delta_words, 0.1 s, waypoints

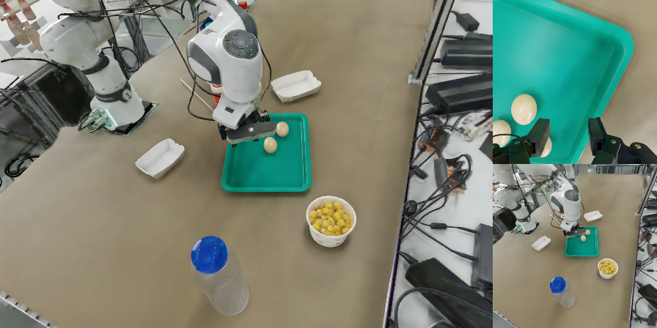R -81 638 639, -10 97 24, -97 -4 -26, 48. Camera 728, -9 76 65, 99 12 0

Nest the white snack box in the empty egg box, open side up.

R left 60 near 20 tipaway 3 ccw 7 tipright 4 close 28
